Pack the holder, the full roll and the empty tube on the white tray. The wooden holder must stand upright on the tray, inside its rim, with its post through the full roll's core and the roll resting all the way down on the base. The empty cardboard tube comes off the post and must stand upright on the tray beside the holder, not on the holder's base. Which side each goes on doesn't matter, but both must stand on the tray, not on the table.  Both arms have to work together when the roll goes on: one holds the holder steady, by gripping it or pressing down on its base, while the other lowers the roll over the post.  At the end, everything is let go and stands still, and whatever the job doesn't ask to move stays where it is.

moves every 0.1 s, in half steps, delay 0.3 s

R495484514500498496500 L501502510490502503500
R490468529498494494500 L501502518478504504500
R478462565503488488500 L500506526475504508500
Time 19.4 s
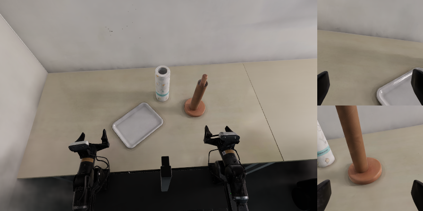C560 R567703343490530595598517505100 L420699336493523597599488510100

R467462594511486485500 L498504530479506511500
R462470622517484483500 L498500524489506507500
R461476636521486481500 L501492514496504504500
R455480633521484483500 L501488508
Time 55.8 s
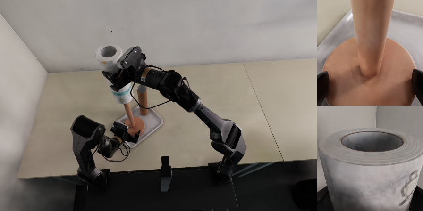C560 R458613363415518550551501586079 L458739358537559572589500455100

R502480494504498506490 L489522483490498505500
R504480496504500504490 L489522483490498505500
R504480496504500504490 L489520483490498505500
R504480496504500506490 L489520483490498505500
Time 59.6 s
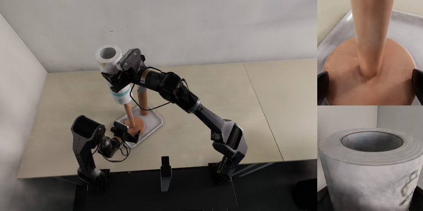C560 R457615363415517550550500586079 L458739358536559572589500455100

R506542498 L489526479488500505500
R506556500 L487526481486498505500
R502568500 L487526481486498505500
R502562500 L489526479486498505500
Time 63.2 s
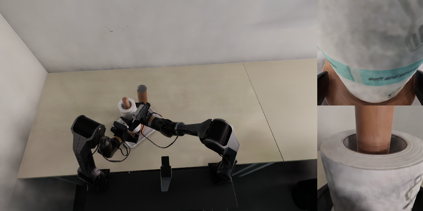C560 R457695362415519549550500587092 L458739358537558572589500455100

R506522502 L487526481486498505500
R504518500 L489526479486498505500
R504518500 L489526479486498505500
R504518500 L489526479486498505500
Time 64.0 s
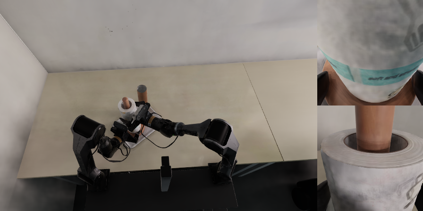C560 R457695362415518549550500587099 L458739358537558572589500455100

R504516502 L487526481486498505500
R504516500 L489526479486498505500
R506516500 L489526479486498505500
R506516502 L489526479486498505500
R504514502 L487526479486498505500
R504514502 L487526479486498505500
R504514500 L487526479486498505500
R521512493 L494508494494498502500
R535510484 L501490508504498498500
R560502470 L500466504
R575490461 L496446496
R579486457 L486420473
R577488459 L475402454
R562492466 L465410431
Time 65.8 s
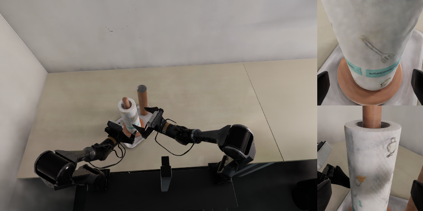C560 R474694352415520549550500587099 L455722350536558573590500456100

R508504499 L489486485
R506504498 L498488498
R506504500 L502486502506502496500
R506504500 L502486504506502496500
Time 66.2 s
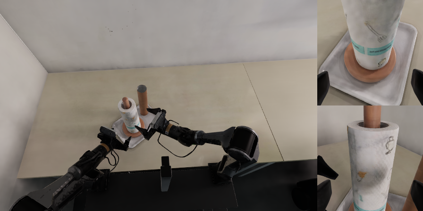C560 R477693351415520549550500587099 L450717341535561571590499457100

R506504500 L502486504506502496500
R506504500 L502486504506502496500
R506504500 L502486504506502496500
R506504500 L502486504506502496500
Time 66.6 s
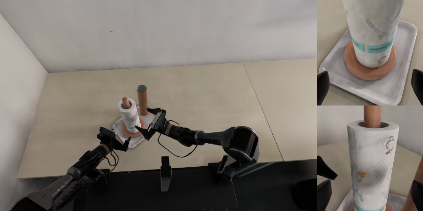C560 R477693351415520549550500587099 L449718341535561571590499457100

R506504500 L502488504506502496500
R504504500 L502490502
R504502500 L500494502
R504502500
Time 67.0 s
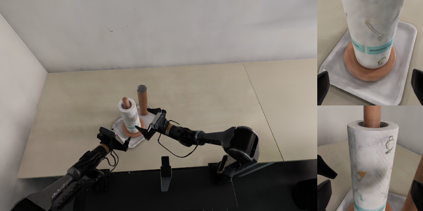C560 R477693351415520549550500587099 L449717341535561571590500456100

R504502500
R504504500
R504504500
R502504500
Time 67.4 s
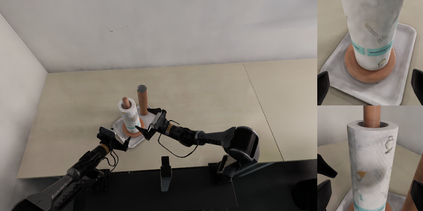C560 R477693351415520549550500587099 L450716341535559572590500456100

hold
hold
hold
hold
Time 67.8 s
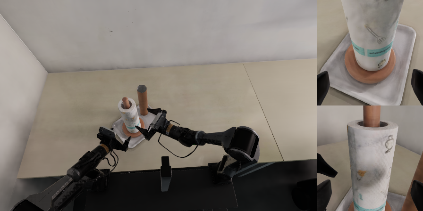C560 R477693351415520549550500587099 L450716341536559573590500456100

hold
hold
hold
hold
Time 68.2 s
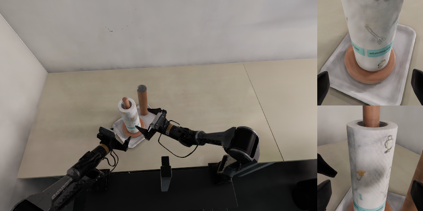C560 R477693351415520549550500586099 L450716341536559573590500456100

hold
hold
hold
hold
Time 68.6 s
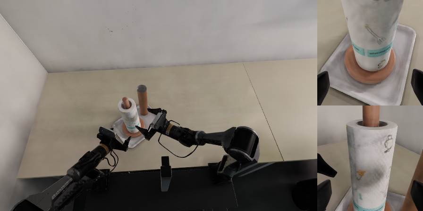C560 R477693351415520549550500586099 L450716341536559573590500456100

hold
hold
hold
hold
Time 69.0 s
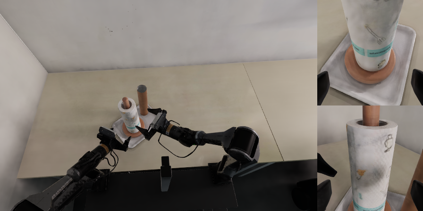C560 R477693351415520549550500586099 L450716341536559573590500456100

done
